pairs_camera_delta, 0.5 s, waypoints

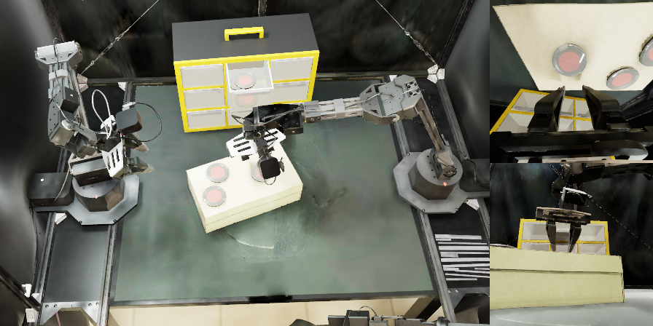R 20 -23 1393, -5 38 92, -93 32 -18, 42. L -233 -10 1206, 68 25 69, -27 -79 55, 61. Camera 1264, 0 -56 -83

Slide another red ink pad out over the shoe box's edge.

R: position x=+15 y=+29 z=-1 rotation rx=-0.2 ry=-1.1 rz=+0.1 grip=-1 | L: position x=+0 y=+0 z=+0 rotation rx=-0.4 ry=-0.6 rz=-0.1
